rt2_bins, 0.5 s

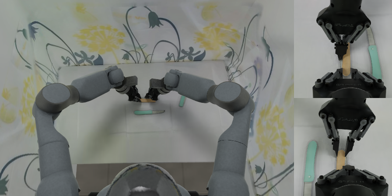R 577 -16 15, 12 45 -89, 99 0 14, 0. L 561 14 17, 2 -43 -90, -100 1 -2, 19. Camera 18 3 1237, 41 -2 -91, -1 -100 2

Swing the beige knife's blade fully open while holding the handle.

0 122 127 127 127 131 129 255 128 128 128 128 128 128 255
